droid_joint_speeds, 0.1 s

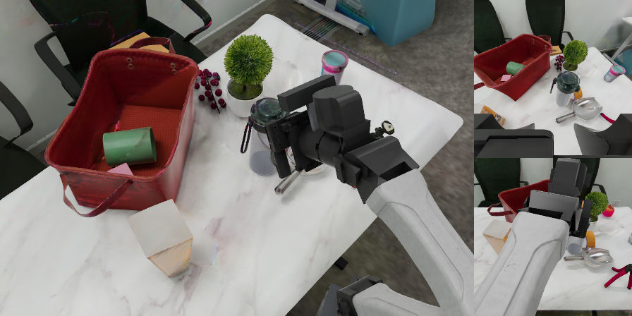R joints -39 56 63 -42 -4 -2, 223 -171 249, 67 -47 -58, -58 -82 -1, 74. Camera 110 318 912, 24 -53 -81, -91 -42 0

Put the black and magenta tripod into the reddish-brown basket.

[-0.58, -0.08, -0.15, 0.14, -0.11, -0.06, 0.00]
